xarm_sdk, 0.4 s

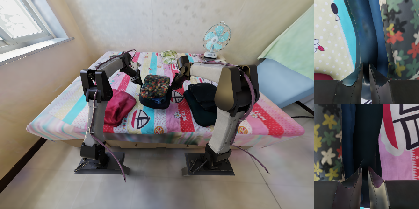R 466 -121 143, 56 21 -80, -25 -88 -40, 9. L 531 127 139, 38 -51 -77, -18 -86 48, 10. Camera -86 -9 567, 67 1 -75, 1 -100 0
right.set_servo_cartesian([465.7, -121.2, 142.5, -153.5, -26.2, -28.3])
right.set_gripper_position(85)
left.set_servo_cartesian([530.6, 127.3, 139.2, 147.9, -24.6, 2.8])
left.set_gripper_position(97)

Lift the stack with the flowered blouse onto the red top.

right.set_servo_cartesian([447.3, -60.8, 210.4, -151.3, -29.6, -29.1])
right.set_gripper_position(0)
left.set_servo_cartesian([512.6, 186.8, 200.0, 142.7, -26.2, 5.6])
left.set_gripper_position(0)
